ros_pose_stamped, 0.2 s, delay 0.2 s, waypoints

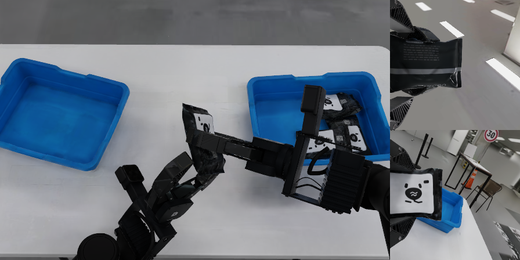R 432 -14 245, 40 86 -32, 36 -47 -81, 66. L 401 -31 244, 49 -54 68, -38 57 73, 96. Camera 129 -21 845, 46 2 -89, 5 -100 0
right_pose: {position: {x: 0.4321, y: -0.0137, z: 0.2445}, orientation: {x: -0.811, y: -0.049, z: -0.275, w: 0.515}}
right_gripper: {position: 0.0661}
left_pose: {position: {x: 0.4008, y: -0.0312, z: 0.2439}, orientation: {x: 0.364, y: 0.162, z: 0.286, w: 0.871}}
left_gripper: {position: 0.0963}

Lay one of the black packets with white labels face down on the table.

right_pose: {position: {x: 0.4327, y: -0.0142, z: 0.2461}, orientation: {x: -0.810, y: -0.048, z: -0.276, w: 0.515}}
right_gripper: {position: 0.0255}
left_pose: {position: {x: 0.4013, y: -0.0305, z: 0.2435}, orientation: {x: 0.371, y: 0.164, z: 0.285, w: 0.868}}
left_gripper: {position: 0.0472}
